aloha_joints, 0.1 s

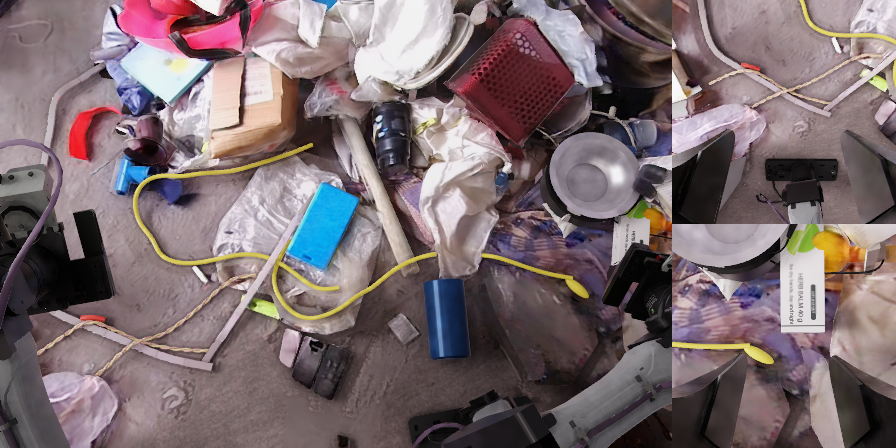R joints -72 70 54 -36 -37 -36, 170 -485 158, 72 -29 -63, -39 -92 -3, 68. L joints 11 85 110 -87 5 10, 274 274 299, 46 0 -89, 0 -100 -1, 87. Camera 60 -18 1040, 29 -5 -96, -18 -98 0
[0.189, 1.489, 1.914, -1.523, 0.085, 0.173, 1.00, -1.262, 1.219, 0.944, -0.636, -0.640, -0.620, 0.78]

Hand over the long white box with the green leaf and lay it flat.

[0.189, 1.489, 1.914, -1.523, 0.085, 0.173, 1.00, -1.283, 1.252, 0.912, -0.533, -0.704, -0.642, 0.77]
